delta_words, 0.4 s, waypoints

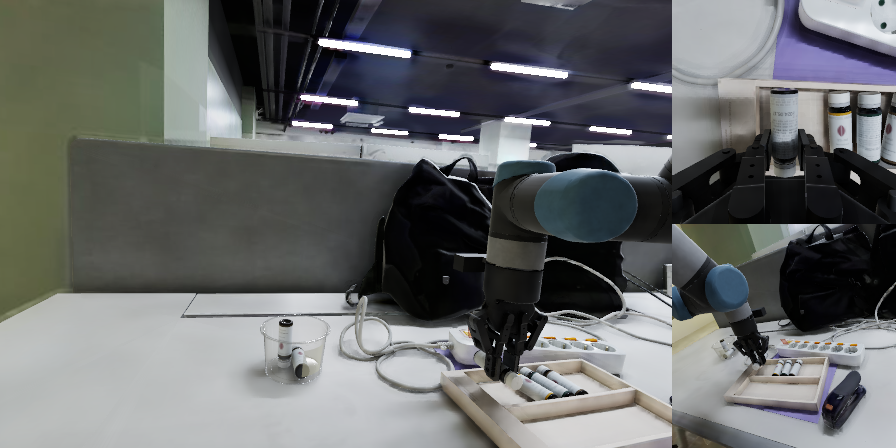R 266 249 482, 0 100 -1, 96 0 29, 22. Camera 312, 1 10 99, 100 -6 0

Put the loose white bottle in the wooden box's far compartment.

R right 10 near 1 tipaway 1 cw 3 close 22
